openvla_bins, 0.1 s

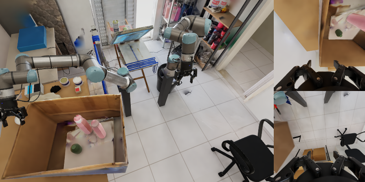R 328 -49 964, 9 86 50, 98 -16 10, 87. L -697 199 803, 8 98 20, 99 -10 8, 87. Camera 1247, 0 -57 -82

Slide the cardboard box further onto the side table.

128 128 128 128 128 128 255 128 128 128 128 128 128 255
